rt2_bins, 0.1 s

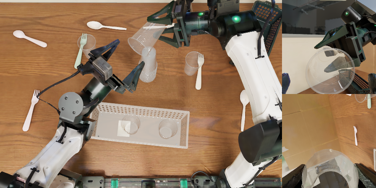R 411 -7 341, 14 92 -36, -24 -32 -92, 54. L 329 62 341, 68 -66 31, -70 -71 4, 90. Camera 25 35 904, 33 -1 -94, 0 -100 1

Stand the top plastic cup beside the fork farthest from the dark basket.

0 128 128 130 131 137 125 106 128 128 128 128 128 128 3
